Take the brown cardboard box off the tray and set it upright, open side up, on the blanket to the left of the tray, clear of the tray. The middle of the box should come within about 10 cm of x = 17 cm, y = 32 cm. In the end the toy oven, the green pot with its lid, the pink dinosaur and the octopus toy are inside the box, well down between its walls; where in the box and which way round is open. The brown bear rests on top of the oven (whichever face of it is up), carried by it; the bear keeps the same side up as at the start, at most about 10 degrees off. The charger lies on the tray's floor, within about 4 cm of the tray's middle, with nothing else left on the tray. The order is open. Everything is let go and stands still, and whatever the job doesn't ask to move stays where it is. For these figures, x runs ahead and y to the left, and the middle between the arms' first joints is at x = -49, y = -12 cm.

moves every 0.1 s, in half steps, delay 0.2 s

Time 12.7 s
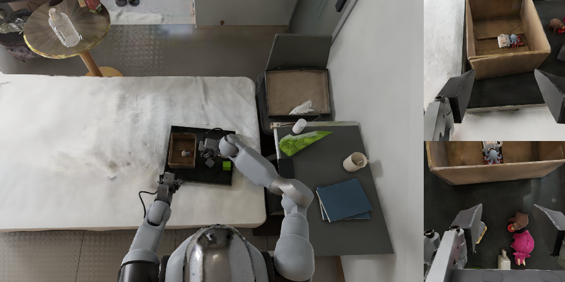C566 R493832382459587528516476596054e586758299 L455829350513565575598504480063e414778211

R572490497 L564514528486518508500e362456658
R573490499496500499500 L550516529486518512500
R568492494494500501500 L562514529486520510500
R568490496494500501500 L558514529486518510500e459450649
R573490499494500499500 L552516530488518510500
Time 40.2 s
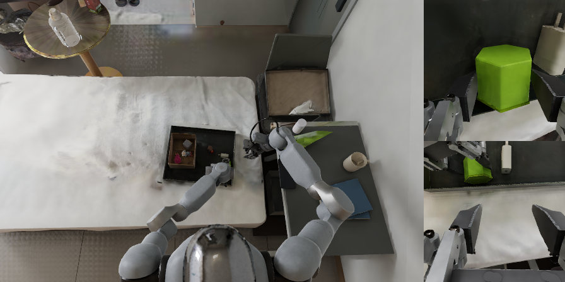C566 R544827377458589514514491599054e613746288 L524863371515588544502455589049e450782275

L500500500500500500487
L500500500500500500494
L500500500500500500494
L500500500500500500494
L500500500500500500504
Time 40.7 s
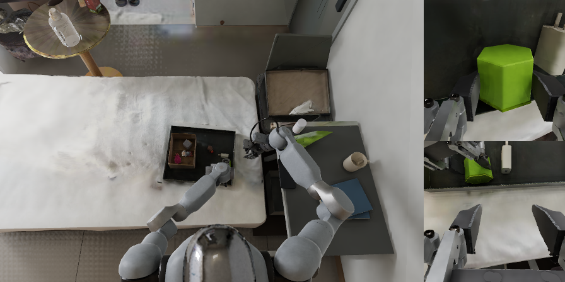C566 R544827377458589514514491599054e613746288 L524863371515588544502455589049e449782276

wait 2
L494466497
L489432496
L485400503
L482386507502502500500
L465396514500502502500e469488517
L451406524500500502500e471488515
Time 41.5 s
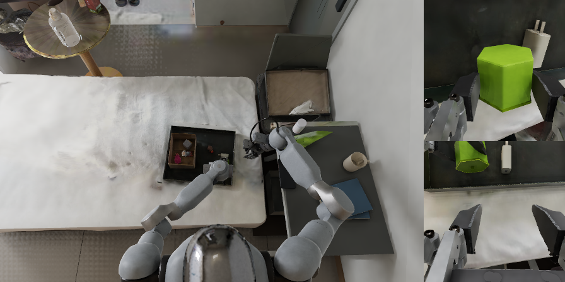C566 R544827377458589514514491599054e613746288 L519847369514590542502457590049e442781277

L443438524
L442460528500500502500
L442480526496500501500
L442484530498500502500
L435492531497500504500
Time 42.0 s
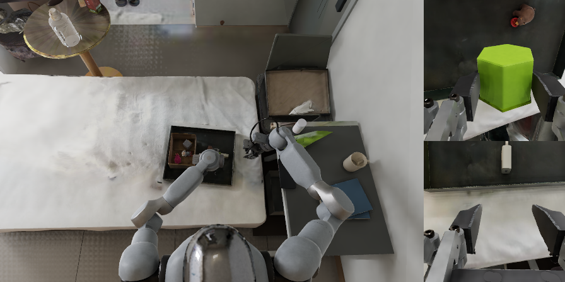C566 R544827377458589514514491599054e613746288 L506833375513591540504459591049e434777281

L436498529
L435500531498498502500
L435500531495498503500
L435498531
L433498531497500504500
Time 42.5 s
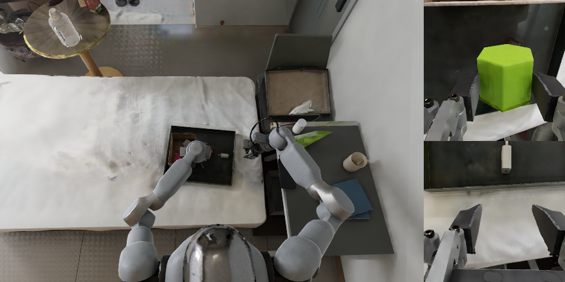C566 R544827377458589514514491599054e613746288 L490833382511592537504462593049e427774284

L434500529
L437498531496498501500
L433500531495498503500
L433500531e472470521
L434504529495498503500e470470519
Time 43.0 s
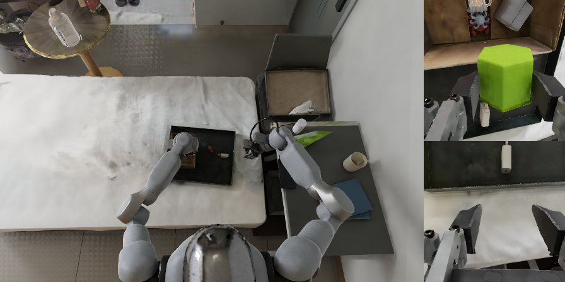C566 R544827377458589514514491599054e613746288 L474832389509594534505465594049e422769287

L431508530
L440518530497500504500
L438528525495500503500
L447540525
L455550522496498501500
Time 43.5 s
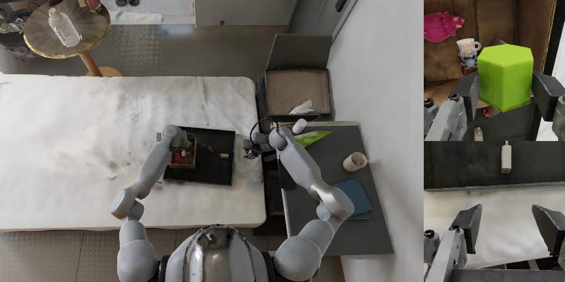C566 R544827377458589514514491599054e613746288 L458836396507595531507468595049e418765291

L474556511495498503500
L484548509
L489542506498500502500
L491524504e506490513
L495518503
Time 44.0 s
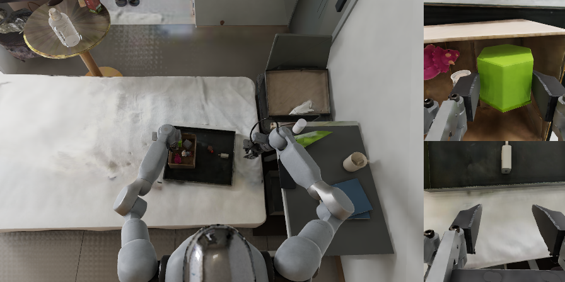C566 R544827377458589514514491599054e613746288 L452848400505596529506471595049e421763294

L497518506
L496520501
L502516502
L500514502
L500514502
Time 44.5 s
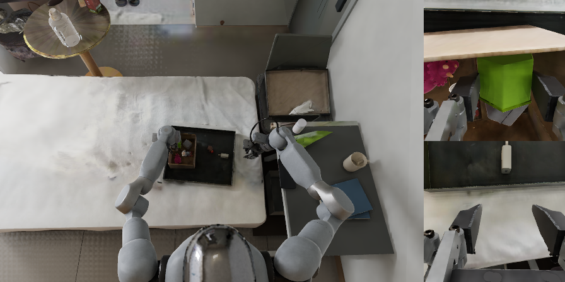C566 R544827377458589514514491599054e613746288 L451853400505596529506471595049e423763295

L500514502
L502514502
L500506502498500500520
L500500502498500500520
L499498504500500500515
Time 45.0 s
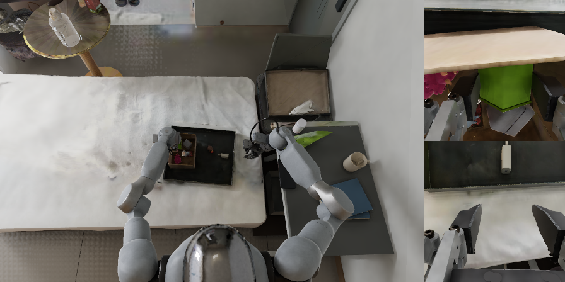C566 R544827377458589514514491599054e613746288 L451856400505596528506472596053e424763296

L504500501500500500505
hold
hold
hold
hold
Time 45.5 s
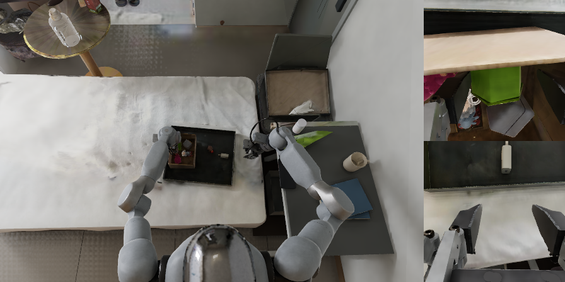C566 R544827377458589514514491599054e612747289 L451856401505596528506472596068e424763296

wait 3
R487512504500500500494 L499470492
R476526508500500500494 L499442484
R472526507498500500487 L500442488
R468532506498500500488 L504454489505512505500
R463538514500500500492 L503460482506524511500
R457544513 L501468484508532514500
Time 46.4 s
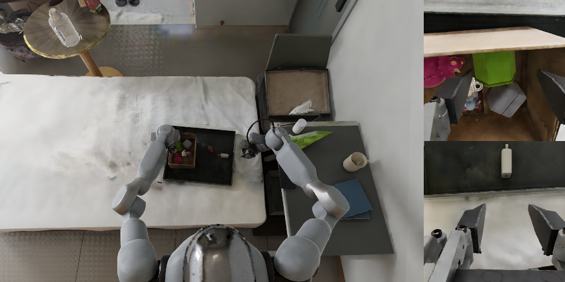C566 R539831379458590514515492599041e608749291 L450846398504596529509471595068e418762293

R459546511 L502476490507536516500
R461546511 L500484490507536518494
R459544511 L498482489509536518494
R459544513 L496480489509536516487
R459544513 L498484487507536516487
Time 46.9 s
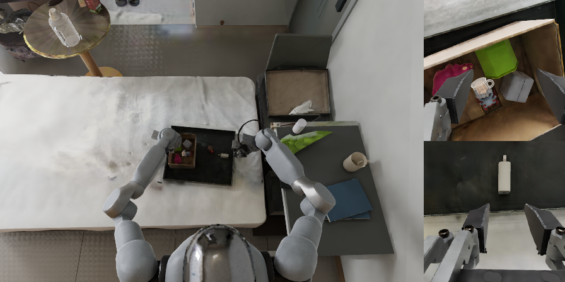C566 R529842382458589514515492599039e599753295 L449839395499594535542469585064e410761290

R476526508 L499488486507536518487
R493510503 L497488485509536518487
L495488483509536516487
L493492481507536516489
L493500481507536518494
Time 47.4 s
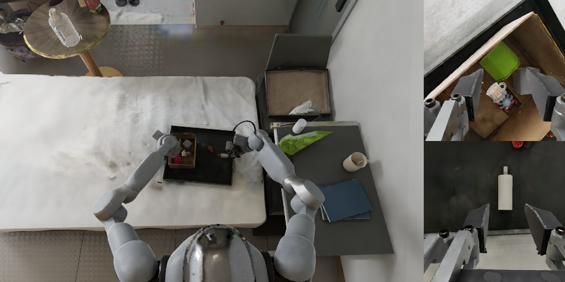C566 R524848383458590513515492599039e592756298 L448836392497590543571471564042e401757286

L491502480507536518500
L492506478507536518500
L489508480507534518500e472494473
L494510479507534516500e474494473
L492512478507536516500
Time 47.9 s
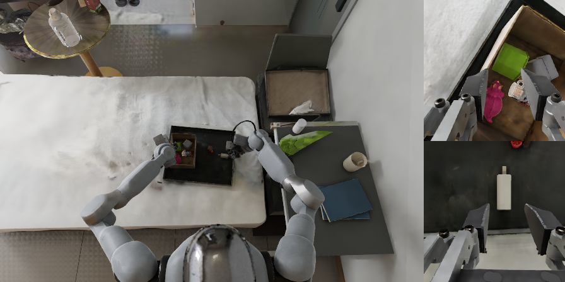C566 R524848384458590514514492599039e592756298 L444836388498586550592482536037e393753281

L489510480505532515500
L491508482504528513500
L496504489504522511500
L492504488504522511500
L494506487504526511500
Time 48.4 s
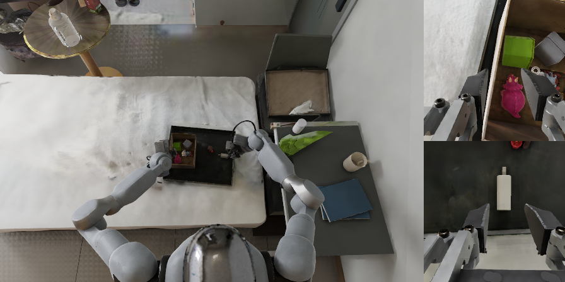C566 R523848384458590514514492599039e592756298 L442838384501583556599492509037e387750276

L488506488504522513500
L493502493503512507500
hold
hold
hold
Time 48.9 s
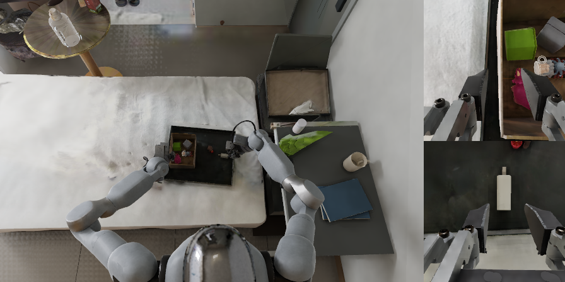C566 R523848384458590514514492599039e591756298 L441839382504582558600499494037e385748275

hold
R490520500500502502500 L498518512500498502500
R484536501 L498534520
R482542497 L498538520
R490536498 L491530517
R494530499 L493524515
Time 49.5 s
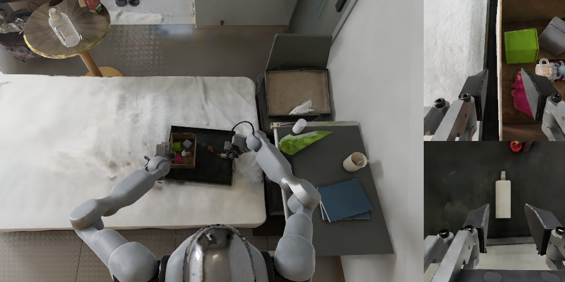C566 R520853385457589514515491598039e588757299 L441844385503582558600500495037e387749277

R494524497 L498518514
R496520497 L498516512
R496518497 L498514510
R496518497 L499514508
R496518499 L499512508
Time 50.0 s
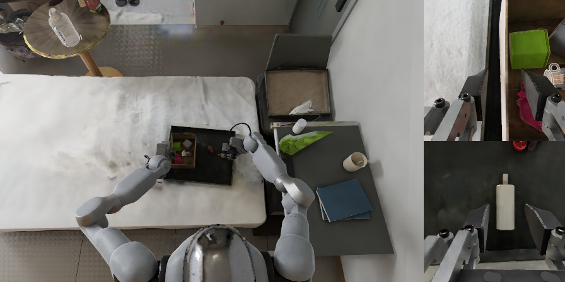C566 R518858385457589514515492598039e584758300 L440848388503582558600500495037e390751279

R494516499 L499512508e507496516
R498510500 L501508506e506494513
R500504500500500500461 L499502504498500500464
R502502498500500500461 L500502500498498500464
R502502498500500500474 L500502500500498500476
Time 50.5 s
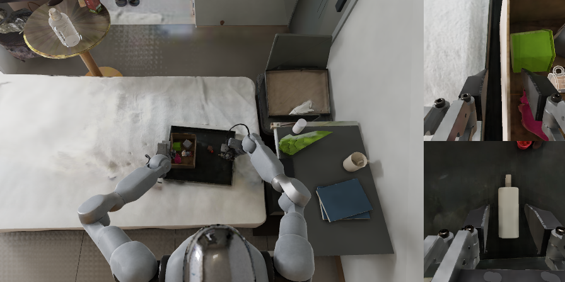C566 R517861385457589514515492598026e581759300 L440850390503582557600500495025e391751281

R502502498500500500483 L502502500500500500495
R502502498500500500483
R500502498500500500483
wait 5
L499470496
L497442493
L498438502
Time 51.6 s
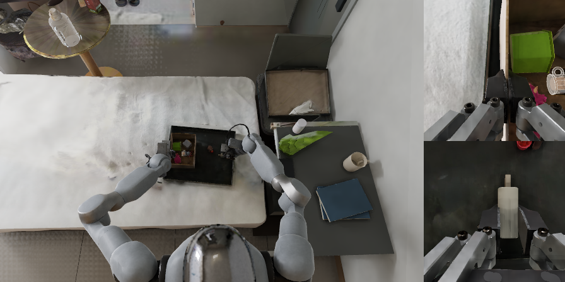C566 R517861385457589514515492598018e581759300 L440850388502583556600500495004e390750281

L490434508
L476434500
L463424503
L481448505
L473464503
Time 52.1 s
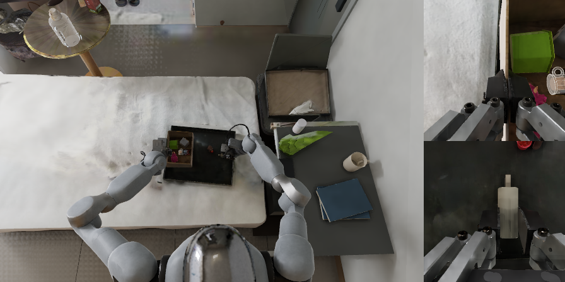C566 R517861385457589514515492598018e581759300 L435835388502583556600500496004e384744278

L449468499500498500497e472462485
L448470505e475464491
R490480498500506500490 L456476508504496499497
R478460496500514500490 L451486501503496496497
R459452503502524502490 L423490500500492500497
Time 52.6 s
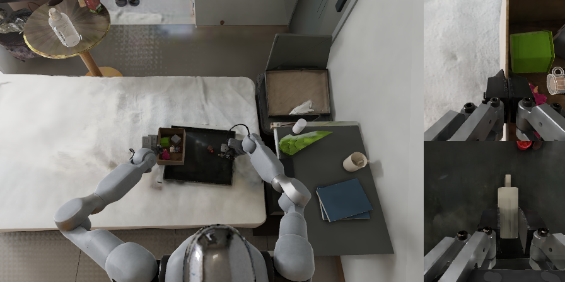C566 R518860384458590514517492598018e582760299 L427829388503582557600499496004e378737274

R448456505503532505490 L424492505500492500497
R447468501503534507490 L428492505502492498497
R449472501501534506490 L424492505502492498497
R445476502501536504490 L422492504500492498497
R438478503501536506490 L424494503500492500497
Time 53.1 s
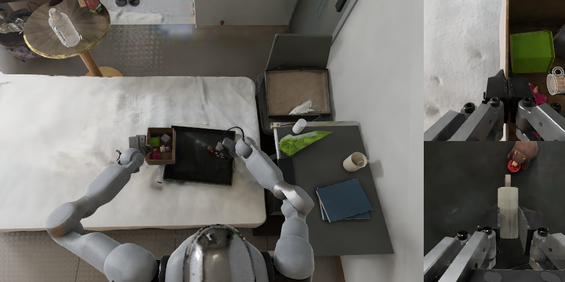C566 R510853384463589526545492589018e585762295 L409828387500582557600498503004e374734270

R453488500500536498490e525392596 L422494504502492500497
R468494506499542492490e503410584 L424494505502492498497
R468506498497548491490e476450557 L424502506502492498497
R462510495497548493490e457490527 L426508507502492500497
R444504494500540500490 L432524504500494500497e501494506
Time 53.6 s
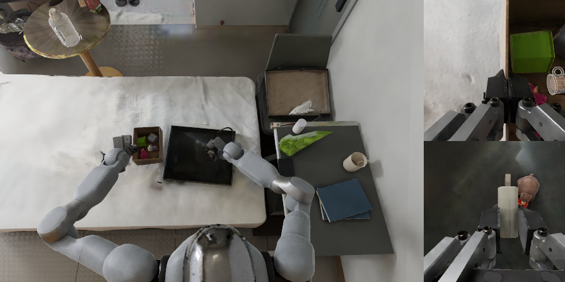C566 R497851386470588538572495569018e583756302 L391829387499582557600496508004e372731267

R441500499501534504490 L436536503e504500511
R455506502499534504490e443522498 L450542505
R462508505499530504490e450506507 L468540508
R472506507502520500490 L481538503
R484502507502510500490 L485518503
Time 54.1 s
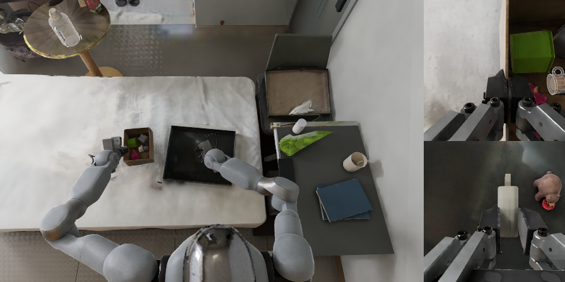C566 R486853385483588545591496542018e571759303 L379839388498583556599495510004e373732268

R491510504 L489514504
R495514507500504500490e488480520 L495516505
R493514505e487476524 L497518504
R494506509 L495512503
R494506509 L493510505
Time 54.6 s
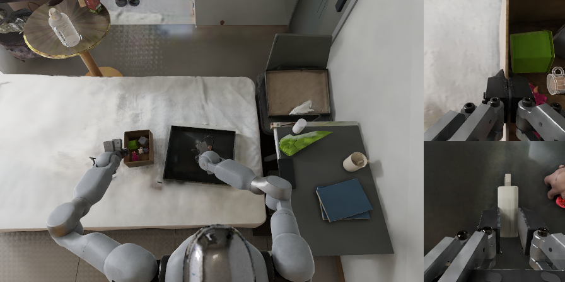C566 R484857385486588545593496537018e566759305 L378845388498583556599495511004e375735271

R493508507 L495510503
R491508506e489486514 L497510504
R493508505e489484514 L497510504
R497500508502500500520 L497504504502498500520
R497496506502502500520 L498502500502498500520
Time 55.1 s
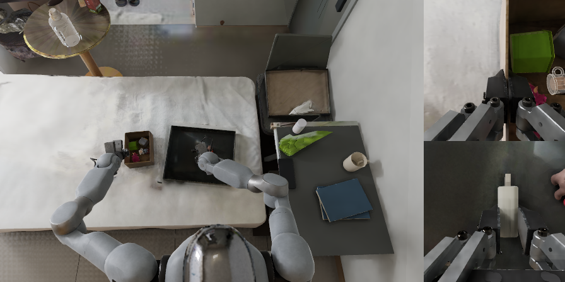C566 R483860386486588546593496537018e564757307 L378848389497582556599496511004e377737272

R495494505502500500517 L498500498500500500516
R493496503500500500505 L498498500500500500505
R493496503
R493494503 L498496502
R497496504 L498496502
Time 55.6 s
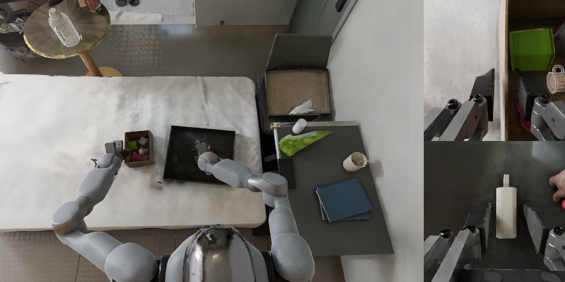C566 R483860386486588546593496536037e563756308 L378849389497582557599495511023e377738272

R498496502
hold
hold
hold
hold
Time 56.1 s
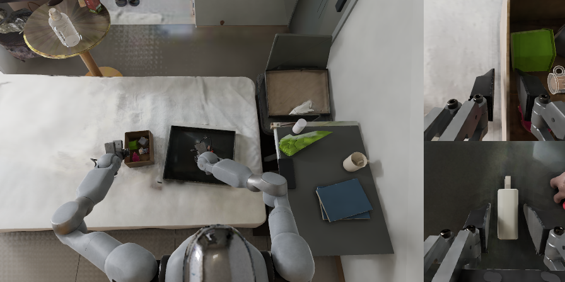C566 R483860387486588546593495536037e565755308 L378848389497582557599496511023e376736271

R500464498 L502464498
R501426496 L505428495
R509396497 L532408502502500500526
R518388493 L565414500500502500526
R532412492e570452517 L581446501501504496518
R540434491e568446516 L567474502501502496505
R550456493 L549494497
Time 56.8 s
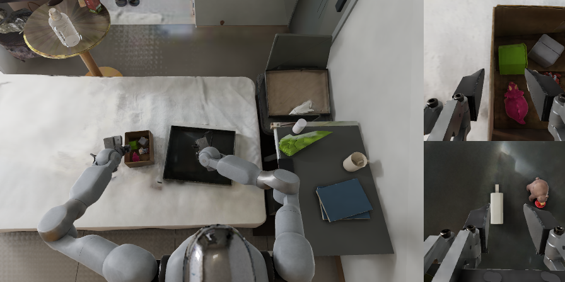C566 R487838385486588545593497536037e576750309 L385830388497582557599496512048e372731267

R556470492 L559502501
R563478489 L573508501498498498500
R571486490e566456494 L579514500
R569488492e562450495 L577516502499498496500
R572492493 L573518501
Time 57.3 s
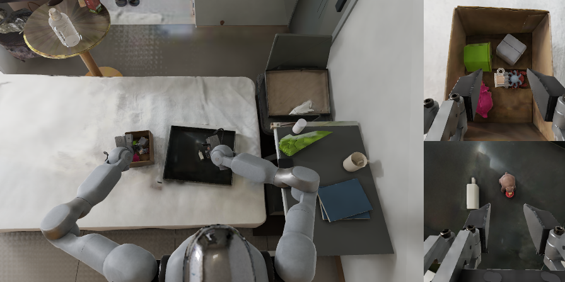C566 R502830383486588546593496536037e591741309 L400830388496583556599495514049e374733270

R575496491 L573518501498498498500
R573496491 L573518501497498495500
R573494491e554458481 L575516501
R573496491e552454481 L571516501498496498500
R575496491 L573518499
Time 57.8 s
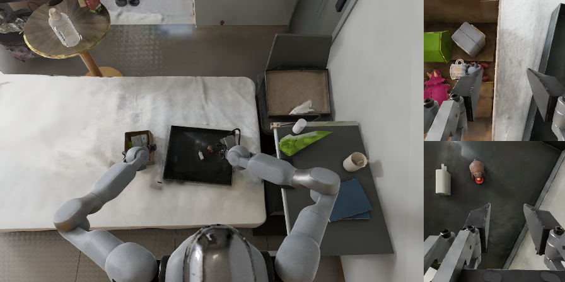C566 R520828381486588546593496536037e605732305 L418834389497584554598493517049e380739276

R575496491 L575518499498498498500
R573496491 L571518501499498496500
R573494491 L571518501497498495500
R575496489e542462471 L565518500496496497500
R546498492e523466488 L569518502e542538518
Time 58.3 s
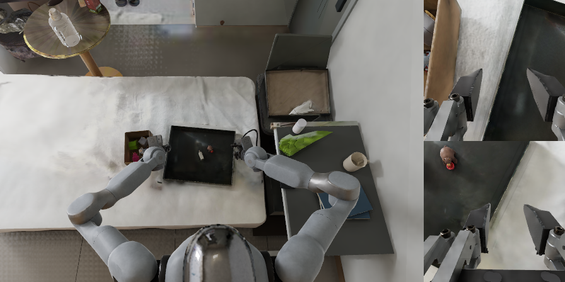C566 R538826379486588546593496536037e616725299 L436837389498585553598490519049e388745282

R519500497 L569520500498496498500e544540516
R499502496 L567520498496496497500
L567518500498496498500
Re498482510 L567518502498496498500
Re496478511 L567520498496496497500
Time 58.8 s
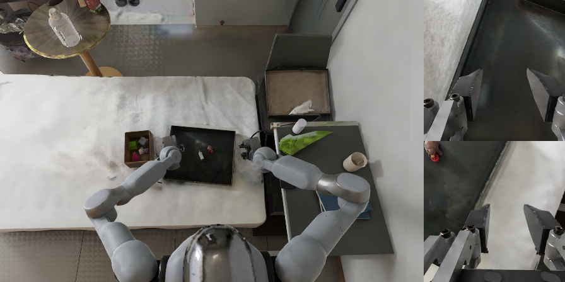C566 R544826379486588546593495536037e620720297 L454841390498586552597489522049e399753288

L565520500
L567520500498496498500e553532512
L565520500498496498500e555532508
L565522498496496497500
Re496476511 L563520501496496497500
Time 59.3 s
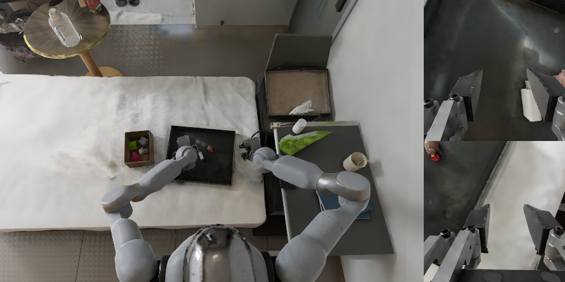C566 R544826378486588546593495536037e620718298 L473844390499587550596487525049e411758293

Re494476513 L565518502
L536514501
L531512499498496500500
L532514502
L545510500
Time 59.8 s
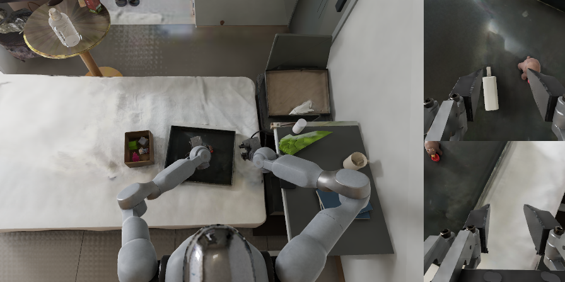C566 R544826379486588546593495536037e619715299 L485848391499587548595486528049e423762296

Re494482509 L522508500
Re494480511 L512510500500498500500
L516510501
L522508500498498498500
L518508499
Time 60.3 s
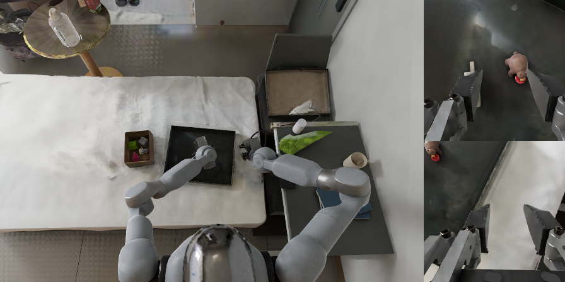C566 R544826379486588546593495536037e618714300 L493849391499588548595485529049e429763297

L512508500
L514508501
L514508499
Re495486507 L514506499
Re495486507 L508504499
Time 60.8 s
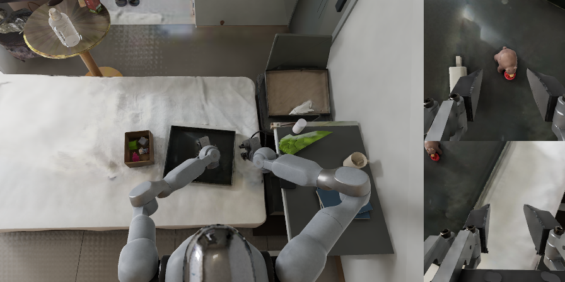C566 R544826378486588546593495536037e618713301 L497851391500588548594484530049e433763298

L502504500
hold
hold
hold
hold
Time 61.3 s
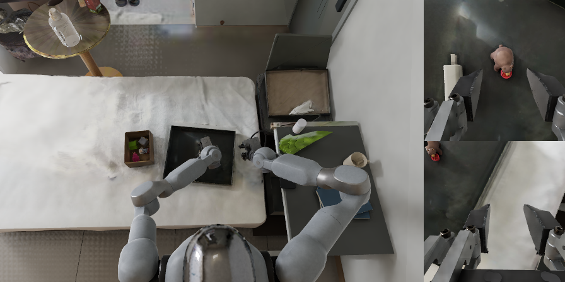C566 R544826378486588546593495536037e618712301 L498851391500588547594484530049e434764298

hold
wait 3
L501520508
L501536518500498500500
L495538517
L489532516
